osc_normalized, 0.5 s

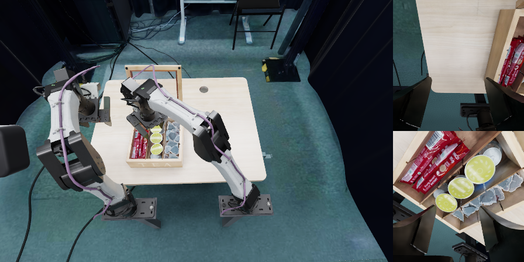R 282 136 133, 11 21 -97, 70 -71 -8, 72. L 305 350 169, 33 0 -94, 2 -100 0, 87. Camera -143 -31 866, 50 -1 -87, -3 -100 0

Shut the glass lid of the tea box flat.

[0.000, 0.002, 0.005, 0.001, -0.003, 0.000, -0.66, 0.000, 0.000, 0.000, 0.000, 0.000, 0.000, -1.00]
